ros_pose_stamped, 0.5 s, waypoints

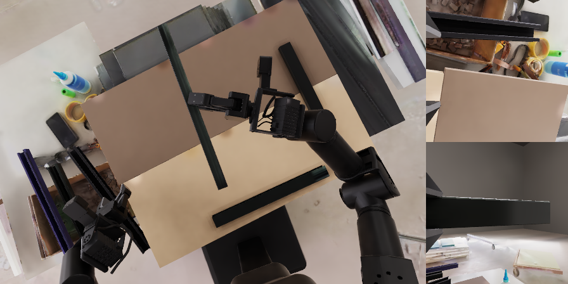R 530 -13 294, 50 87 0, 0 0 -100, 37. L 390 333 63, 55 -1 -83, 24 -96 17, 73. Camera 396 -24 919, 5 1 -100, -35 -94 -3
right_pose: {position: {x: 0.5302, y: -0.0134, z: 0.2939}, orientation: {x: -0.684, y: 0.183, z: -0.183, w: 0.682}}
right_gripper: {position: 0.0369}
left_pose: {position: {x: 0.3899, y: 0.3326, z: 0.0631}, orientation: {x: 0.947, y: 0.140, z: 0.284, w: 0.048}}
left_gripper: {position: 0.0732}

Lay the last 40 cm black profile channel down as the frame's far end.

right_pose: {position: {x: 0.5304, y: -0.0133, z: 0.2939}, orientation: {x: -0.684, y: 0.182, z: -0.183, w: 0.682}}
right_gripper: {position: 0.0000}
left_pose: {position: {x: 0.3564, y: 0.3838, z: 0.0357}, orientation: {x: 0.954, y: 0.150, z: 0.256, w: -0.040}}
left_gripper: {position: 0.0736}
